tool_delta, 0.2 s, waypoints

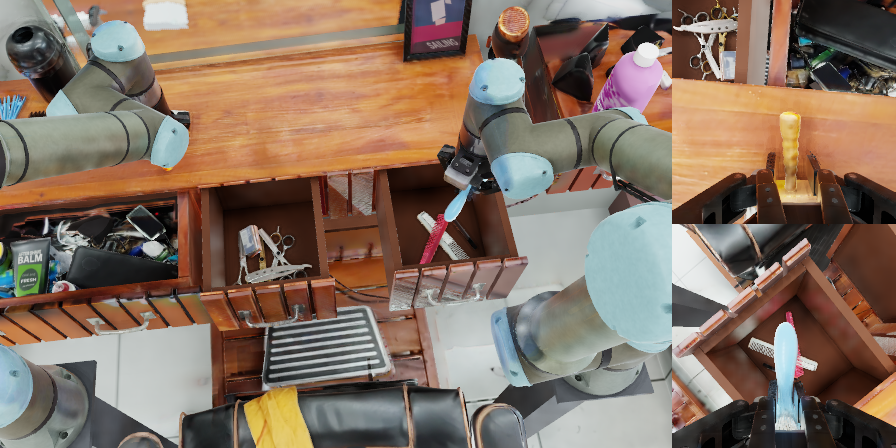R 220 1060 599, 0 100 0, -83 0 55, 19. L -368 1105 728, 0 100 0, -98 0 -19, 33. Camera 1334, -2 89 45, 100 2 0

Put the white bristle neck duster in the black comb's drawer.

R500495556500500500481 L500500504500500500499
